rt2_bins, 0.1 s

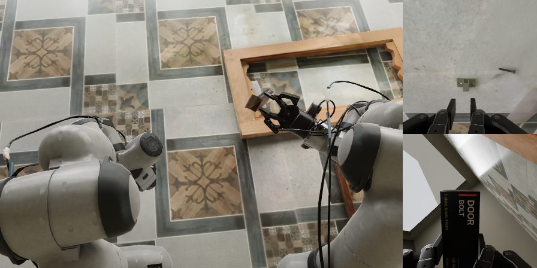R 544 -118 201, 51 86 3, -57 36 -74, 49. L 288 369 58, -7 49 -87, -99 -14 0, 24. Camera -2 57 1192, 39 1 -92, 6 -100 1

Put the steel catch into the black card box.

0 128 128 128 128 128 128 114 127 128 124 128 128 127 186
